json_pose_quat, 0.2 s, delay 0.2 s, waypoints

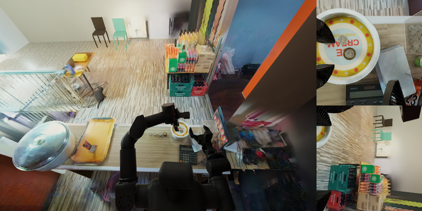R 478 -222 219, 96 14 -25, 15 -99 1, 105. L 501 -75 154, -3 -27 -96, -100 10 1, 38. Camera -42 60 1149, 62 3 -78, 1 -100 -3
{"right": {"position": [0.478, -0.222, 0.219], "rotation": [0.042, -0.788, -0.062, -0.611], "gripper": 0.105}, "left": {"position": [0.501, -0.075, 0.154], "rotation": [0.104, 0.665, -0.734, 0.091], "gripper": 0.038}}

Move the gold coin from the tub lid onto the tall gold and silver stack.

{"left": {"position": [0.499, -0.117, 0.140], "rotation": [0.134, 0.635, -0.752, 0.110], "gripper": 0.040}}
